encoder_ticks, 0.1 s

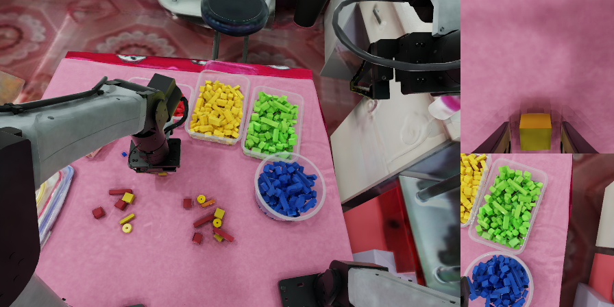R joints -12 77 99 -83 -5 -10, 280 -277 313, 48 -1 -88, -1 -100 0, 98. L joints -25 110 70 -51 0 -19, 304 93 20, -1 0 -100, -9 -100 0, 35. Camera 66 12 560, 43 -15 -89, -14 -99 9
1907,2930,3172,1104,1987,1932,98,1769,3298,2849,1466,2049,1827,35

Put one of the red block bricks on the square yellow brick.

1907,2930,3172,1104,1987,1932,98,1769,3268,2888,1439,2051,1828,35
